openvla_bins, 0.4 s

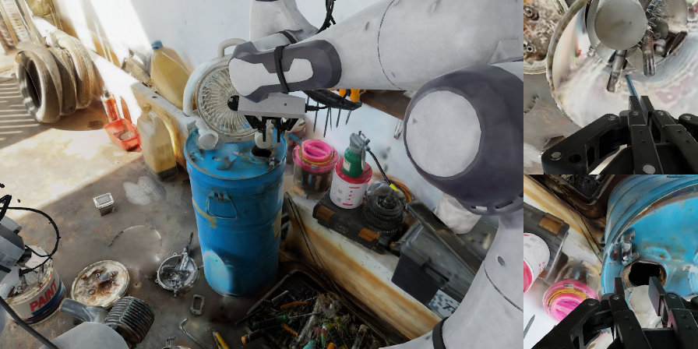R 25 -95 891, 3 65 76, -99 -7 9, 30. L -743 275 1103, -10 46 88, -96 17 -20, 6. Camera 1150, 2 -74 -67

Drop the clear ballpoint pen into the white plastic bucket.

128 128 128 127 128 128 86 128 128 128 129 128 128 0
